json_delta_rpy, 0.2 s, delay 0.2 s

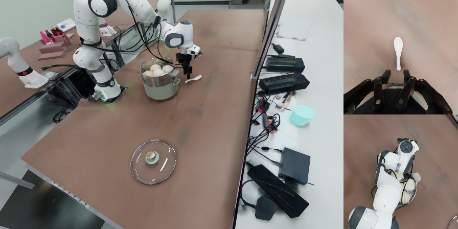R 517 298 71, -2 1 -100, 71 -70 -2, 39. Camera 878 -607 745, -34 56 -75, 91 40 -12

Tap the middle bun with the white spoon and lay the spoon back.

{"arm": {"position": {"x": -0.5, "y": 0.0, "z": 0.4}, "rotation": {"roll": 0.0, "pitch": 0.2, "yaw": 0.0}}}
